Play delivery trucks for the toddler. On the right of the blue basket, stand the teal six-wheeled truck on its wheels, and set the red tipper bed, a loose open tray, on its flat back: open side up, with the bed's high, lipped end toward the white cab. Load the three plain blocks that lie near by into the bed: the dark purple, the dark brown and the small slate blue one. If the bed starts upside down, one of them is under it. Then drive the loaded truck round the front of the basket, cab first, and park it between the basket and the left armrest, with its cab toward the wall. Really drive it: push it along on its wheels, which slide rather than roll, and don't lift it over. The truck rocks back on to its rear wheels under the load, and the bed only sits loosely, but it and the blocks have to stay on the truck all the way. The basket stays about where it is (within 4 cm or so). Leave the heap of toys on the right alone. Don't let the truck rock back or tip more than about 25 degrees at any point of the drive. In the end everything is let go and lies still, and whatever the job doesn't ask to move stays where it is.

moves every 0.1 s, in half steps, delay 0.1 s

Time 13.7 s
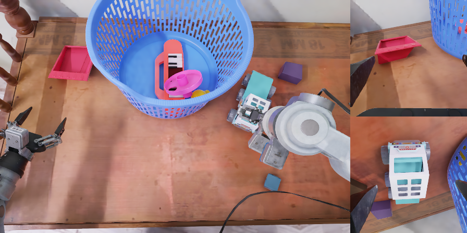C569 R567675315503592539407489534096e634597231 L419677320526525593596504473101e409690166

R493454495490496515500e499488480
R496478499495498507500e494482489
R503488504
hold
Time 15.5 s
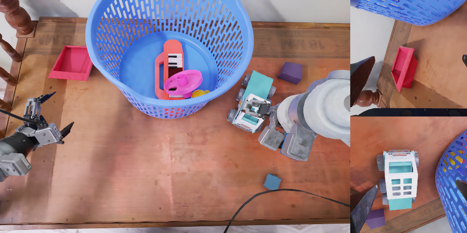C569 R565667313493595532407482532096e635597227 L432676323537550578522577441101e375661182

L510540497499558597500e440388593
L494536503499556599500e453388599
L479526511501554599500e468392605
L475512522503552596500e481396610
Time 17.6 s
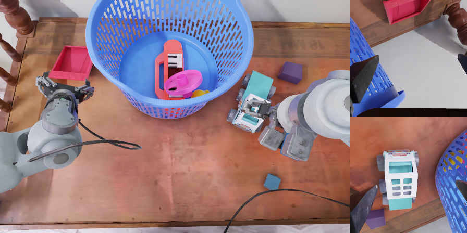C569 R565667313493595532407482532096e635597227 L431666344477556579408462501083e370606244

L455540569475496491469
L437546585470494490481
L435550590468494488490
L430552590468492488500e537462549
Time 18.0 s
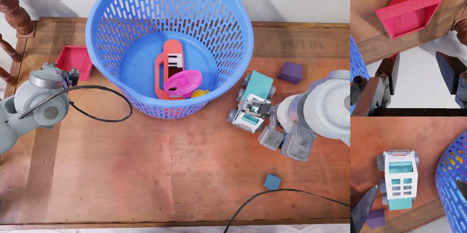C569 R565667313493595532407482532096e635597227 L424675357482572567405468508044e372604248

L430550592468492488500e549456564
L426550591471492492500
L426554591473490492500
L438566575477492493500e592454586
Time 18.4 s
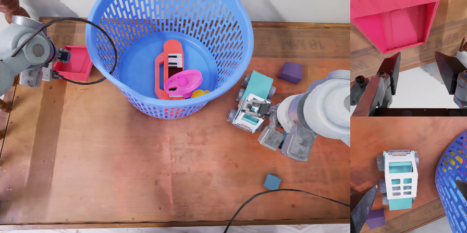C569 R565667313493595532407482532096e635597227 L415687374488587548403480512043e382598260

L438562567484494498500e594468582
L454546545492494501500
L467538527
L489522510
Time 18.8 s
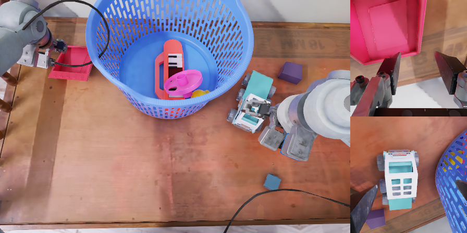C569 R565667313493595532407482532096e635597227 L407698385489591539402483511043e396593274

L496510503e515492508
Le513486504
L496498501
hold
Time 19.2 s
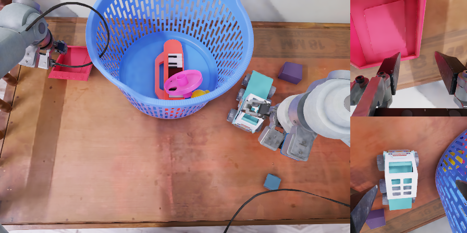C569 R565667313493595532407482532096e635597227 L406700386489592538402483511043e398593275

hold
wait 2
L498508502
L497516506
L493536511e527502523
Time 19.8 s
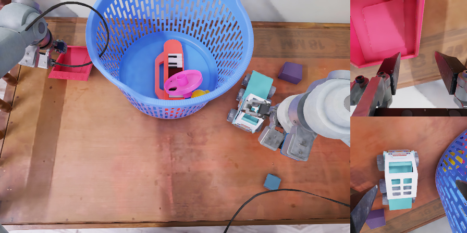C569 R565667313493595532407482532096e635597227 L406700386489591539402483511043e399594276

L492550515500502502500e537506531
L484556516
L484558516
L490544514
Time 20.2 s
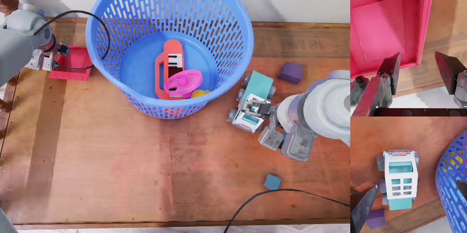C569 R565667313493595532407482532096e635597227 L405709390489591539402483511043e404596281

L493528509e527508521
L497512506e524498513
L494504501
L496500501
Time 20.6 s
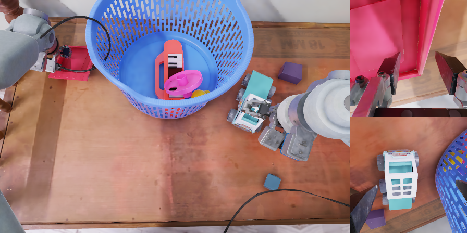C569 R565667313493595532407482532096e635597227 L404714391489591539402483512043e407598284

hold
hold
L498500500500500500460
L498500500500500500460
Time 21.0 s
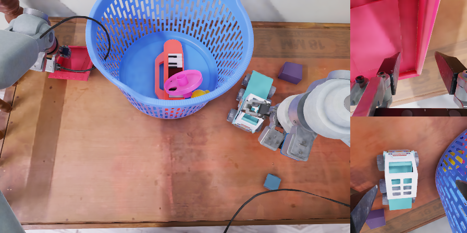C569 R565667313493595532407482532096e635597227 L404714391489591539402483511037e407598284

L500500500500500500468
L500500500500500500488
L500502498498500500495
L500502498498500500495
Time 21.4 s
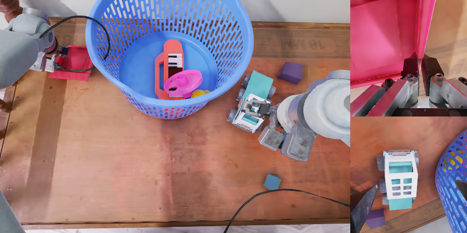C569 R565667313493595532407482532096e635597227 L404714392489591539402483511005e407598284

L500502500500500500495
hold
hold
hold
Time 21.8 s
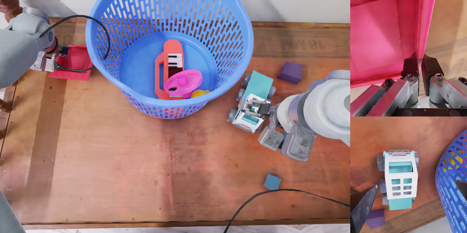C569 R565667313493595532407482532096e635597227 L404714392488591539402483511005e407598284

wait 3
R500500500500500500460 L501492492
R500500500500500500460 L500484488
R500500500500500500463 L504462473
R500500500500500500483e493478491 L507442465e502436469
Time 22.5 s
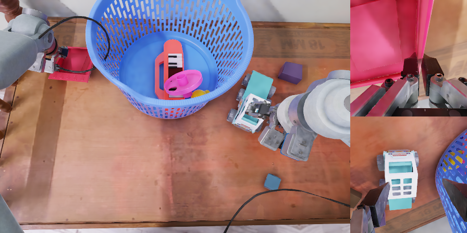C569 R565667313493595532407482532062e635596227 L404713389488592538402483512005e407596282

R500500500500500500494e490474489 L520440443498500500495e509422460
L530452425495500505495
L544466409495498505495
L551474400495498505495
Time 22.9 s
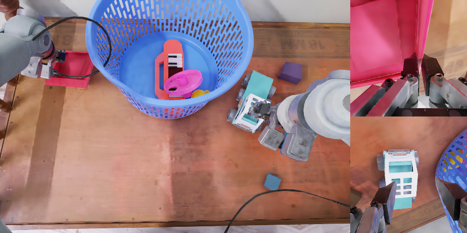C569 R565667313493595532407482532051e634594226 L407704377486592536402481510005e407583275

Re490474489 L554480394493498505495
Re488470489 L558482389493498505495e527436458
L560482391493500505495e533436459
L556482390491500505495
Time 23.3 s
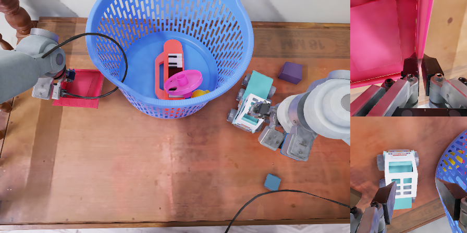C569 R565667313493595532407482532051e633591225 L418700356482593531403478508005e409572266

L556484391490498503495
Re491478491 L560482395490498501495
Re489474491 L565480398490498497495
L567480402489498495495
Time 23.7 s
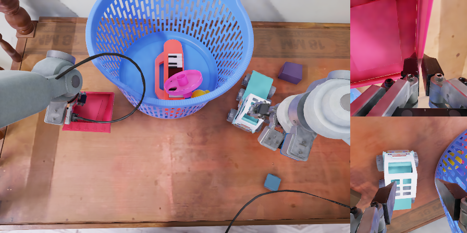C569 R565667313493595532407482532051e632590225 L429698333480595523403478507005e414562259

R487500494498498502500 L568478404487498496495
R474500487495498507500 L572478403487498494495
R442500472488494514500 L575476411487498494495
R420502458482490519500e476460515 L578476417487498494495e515480474
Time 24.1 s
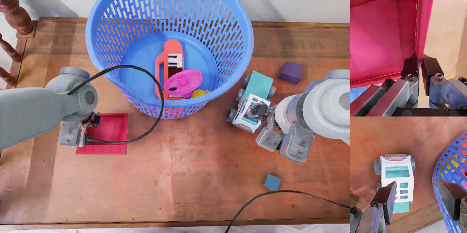C569 R560667311489595528407479532051e631587225 L442695313484598512402483506005e419556252

R407500452479488521500e471456522 L585472430487500496495e516486486
R402500449477488521500 L594470435487500496495
R398498449477488523500 L602468446490500499495
R398500449479488523500 L603466454490500501495e536496513
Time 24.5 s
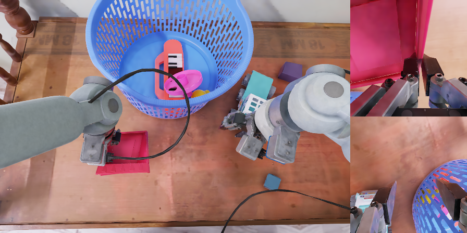C569 R541667300471595512409469528051e626581230 L460691297487599501401487505005e424553250

R405500452479490523500 L602466462492500501495e518508526
R409500452479490521500 L607468467492500497495
R437502468486494514500 L578476479
R459502481491496509500 L550482493498502498495e496518529
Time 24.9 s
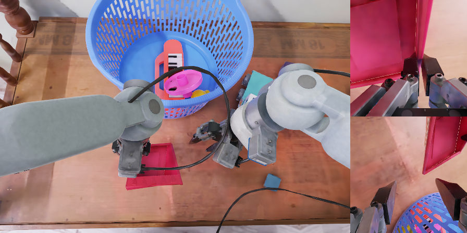C569 R522666291457590495413459526051e622578238 L479685287486599493401486505005e432552253

R481502491495498505500 L522490499e475520528
R494502497e499502506 L516496502
Re502504502 L506496503
L505496505
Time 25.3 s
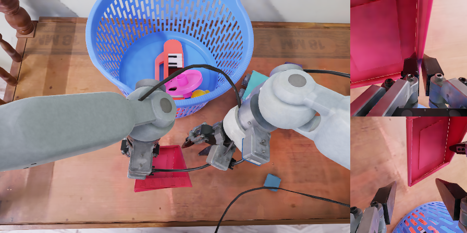C569 R518667288454589492413458526051e621577240 L483684286486599492401487506005e431554256

L505496505
L505496505
L503498504
hold
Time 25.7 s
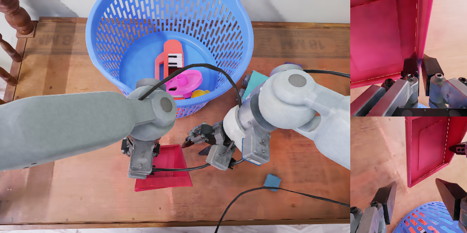C569 R518667289454588492413457526051e621578241 L483684287486599492401487506005e431554256

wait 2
R498506498
R495512497500502500500
R491528491498504498500
R486542486496506499500
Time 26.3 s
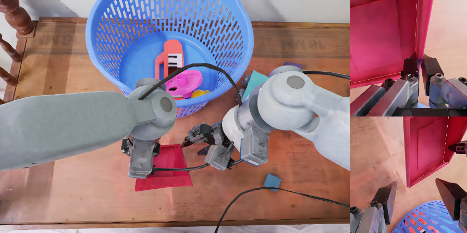C569 R517668289454588493414457528051e620577241 L483684287487599493401487506005e431554256

R483550482
R481554482498502498500
R480552485
R478548487
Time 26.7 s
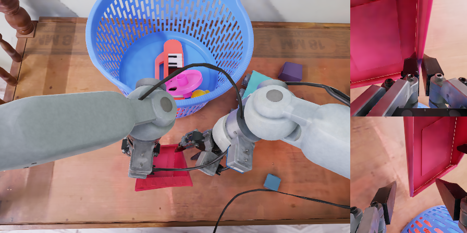C569 R514677287454589494415458531051e618577246 L483684287487599493401487506005e431554256

R485534490
R491522491
R495510495
R497504496
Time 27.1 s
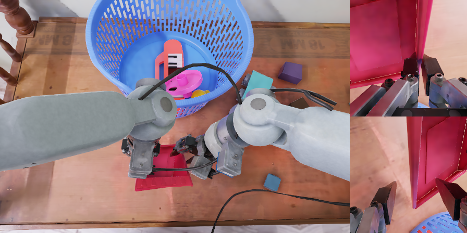C569 R511683286454589493414458531051e616577250 L483684287487599493401487506005e431554256

hold
hold
R500502498498500500460
R500502498498500500460
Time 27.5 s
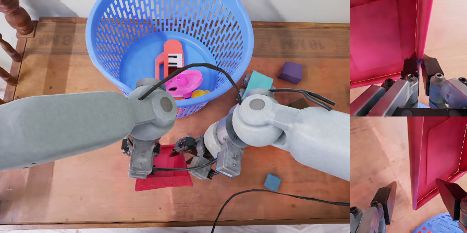C569 R511683286454589493414459531046e616577251 L483684287487599493401487506005e431554256

R500500500500500500460
R500500500500500500479
R500500500500500500493
hold
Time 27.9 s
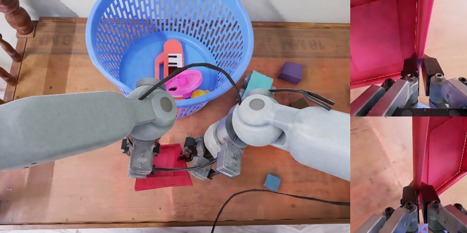C569 R511683286455589492414459531004e616577251 L483684287487599493401487506005e431554256

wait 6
L502500500500500500540
L502498500500500500540
L500490500500500502540e470520518
L500482500500500502529e461524522
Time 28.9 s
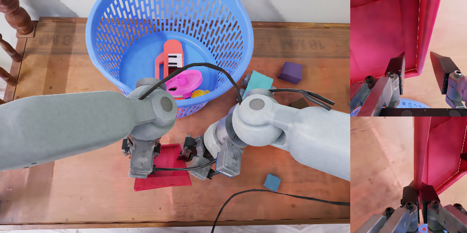C569 R511683286454589493414458531004e616577251 L483683287486599493401487506037e430554256

L508464501500498498516
L507446505500498498508
R515496506502502498497 L486440516506488499500e468494472
R530492512503504494497 L469444522510478501500e458494461
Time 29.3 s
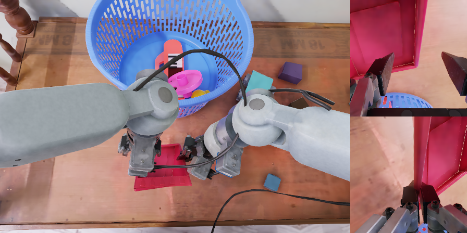C569 R511683286455589493414459531004e616577250 L483675287486599493401487503059e424556255

R561482530508510487497 L437456529514464502500
R585476543512514482497 L414464536518452502500
R600470553513518480497 L394474535518444502500
R606468554513518478497 L387478533521442503500e461488421
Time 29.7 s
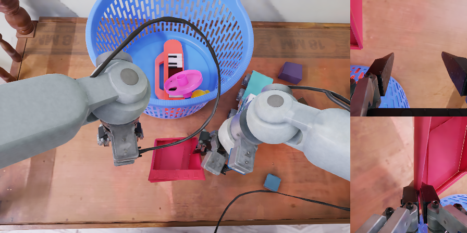C569 R525680291464593500413466535004e620577242 L470666294487599500404488474059e414554245

R609466556513518478497 L384478536521442503500e473488421
R609466556515518478497 L384476536521442503500
R609468556515518478497 L384476536521440503500
R607470556513518480497e503494463 L384476536521440503500
